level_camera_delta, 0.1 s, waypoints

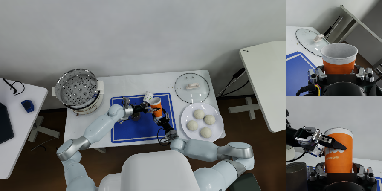R 76 1175 436, -43 14 89, 90 6 42, 71. L 79 1149 450, 93 30 23, 38 -63 -68, 73. Camera 1313, -1 91 42, 100 1 0

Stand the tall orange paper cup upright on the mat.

R500501500499500500519 L500501500501500500486
